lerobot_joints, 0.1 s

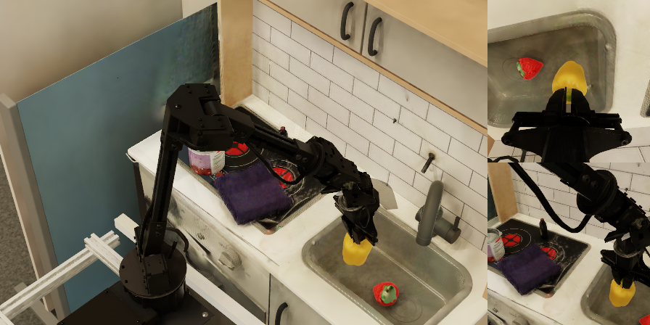R joints -29 12 26 13 36 -27, 298 -147 107, 27 -5 -96, 20 98 0, 5. Camera -429 -626 1103, 50 51 -70, 71 -70 0
{"j1.pos": -28.9, "j2.pos": 11.9, "j3.pos": 26.3, "j4.pos": 12.8, "j5.pos": 35.8, "j6.pos": -26.9, "grip.pos": 10}

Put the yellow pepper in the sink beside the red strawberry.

{"j1.pos": -28.8, "j2.pos": 14.3, "j3.pos": 27.3, "j4.pos": 13.2, "j5.pos": 33.1, "j6.pos": -26.4, "grip.pos": 0}
